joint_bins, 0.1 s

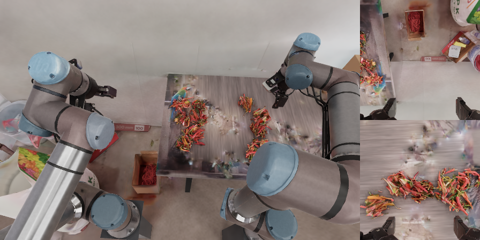R joints 70 -91 98 -97 -90 -106, 497 -341 274, 0 0 -100, -100 5 0, 88. L joints 73 -127 113 -102 -81 -15, 368 374 410, 48 1 -88, 0 100 1, 88. Camera -111 47 1011, 54 3 -84, 6 -100 0

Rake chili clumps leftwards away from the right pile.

128 128 128 128 128 128 254 128 128 128 128 128 128 255
